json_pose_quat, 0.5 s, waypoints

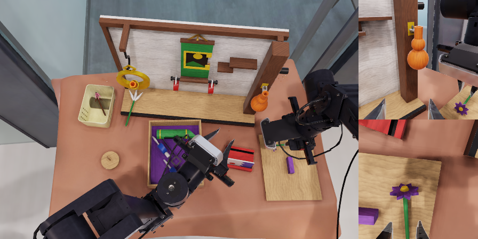R 357 -289 61, 1 14 -99, 100 9 2, 23. L 341 -109 138, 74 -68 0, -68 -74 0, 38. Camera 126 -3 813, 37 0 -93, -3 -100 -1
{"right": {"position": [0.357, -0.289, 0.061], "rotation": [0.045, -0.672, -0.737, -0.054], "gripper": 0.023}, "left": {"position": [0.341, -0.109, 0.138], "rotation": [0.258, 0.659, -0.255, 0.659], "gripper": 0.038}}

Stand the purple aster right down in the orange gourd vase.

{"right": {"position": [0.354, -0.284, 0.027], "rotation": [0.052, -0.675, -0.734, -0.053]}, "left": {"gripper": 0.039}}
